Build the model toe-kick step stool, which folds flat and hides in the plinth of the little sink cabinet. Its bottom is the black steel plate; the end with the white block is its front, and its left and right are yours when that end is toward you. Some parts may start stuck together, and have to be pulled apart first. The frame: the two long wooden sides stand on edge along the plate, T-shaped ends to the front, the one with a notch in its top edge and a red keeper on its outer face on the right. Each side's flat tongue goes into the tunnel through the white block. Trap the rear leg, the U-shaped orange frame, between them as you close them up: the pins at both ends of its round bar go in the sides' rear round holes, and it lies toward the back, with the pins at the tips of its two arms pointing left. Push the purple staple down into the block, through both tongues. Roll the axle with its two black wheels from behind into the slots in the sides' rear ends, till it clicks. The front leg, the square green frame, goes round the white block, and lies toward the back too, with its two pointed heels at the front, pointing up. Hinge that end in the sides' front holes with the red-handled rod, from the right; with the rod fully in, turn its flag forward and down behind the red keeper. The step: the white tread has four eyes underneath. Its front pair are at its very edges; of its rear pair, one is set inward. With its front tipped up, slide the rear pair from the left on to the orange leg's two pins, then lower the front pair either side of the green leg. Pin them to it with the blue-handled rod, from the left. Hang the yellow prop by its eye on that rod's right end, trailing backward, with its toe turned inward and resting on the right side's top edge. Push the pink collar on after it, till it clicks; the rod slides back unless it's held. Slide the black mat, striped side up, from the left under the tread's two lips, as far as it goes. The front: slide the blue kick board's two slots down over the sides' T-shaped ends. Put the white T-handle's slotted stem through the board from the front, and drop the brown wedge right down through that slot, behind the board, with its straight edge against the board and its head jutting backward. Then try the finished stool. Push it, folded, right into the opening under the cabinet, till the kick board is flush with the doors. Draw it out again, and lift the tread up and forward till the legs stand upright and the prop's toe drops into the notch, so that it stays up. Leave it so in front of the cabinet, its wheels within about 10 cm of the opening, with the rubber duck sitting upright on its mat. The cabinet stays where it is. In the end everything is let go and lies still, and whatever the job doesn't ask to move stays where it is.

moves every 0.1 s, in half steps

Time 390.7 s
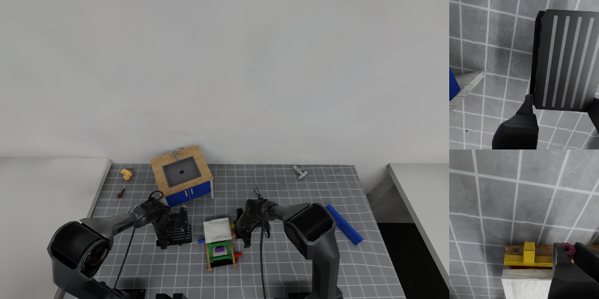C551 R514738329474596494516499401016 L449727324493600498514499401062

L549494510
L540496508500500498490
L534498508
L528496509
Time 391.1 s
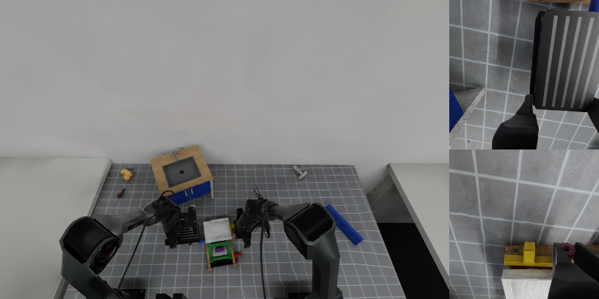C551 R514738329474596494516499401016 L455727325493600498514499401062

L526496509
L524496509
L524498507
L518496505
